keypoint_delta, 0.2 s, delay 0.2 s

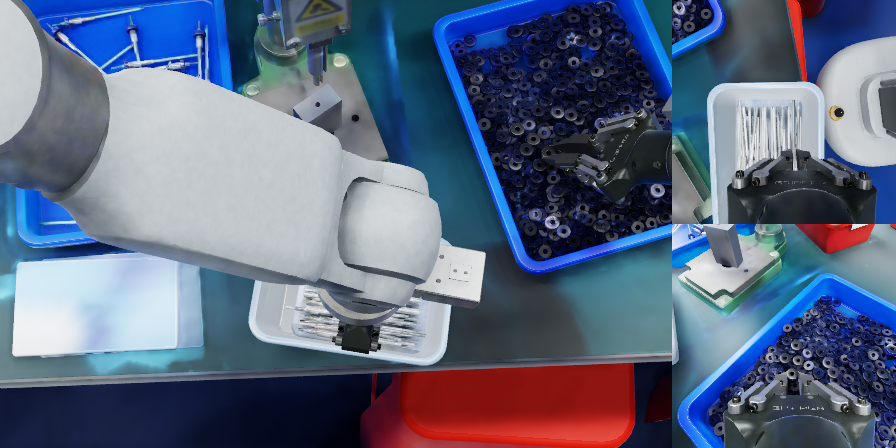R 226 976 388, -51 79 34, 55 0 83, 14. L 25 962 204, 1 100 0, -16 0 -99, 6. Camera 1015, 0 95 30, 100 0 0

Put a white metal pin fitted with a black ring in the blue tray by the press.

R500500500507500511492500488 L494462507540498513535496501
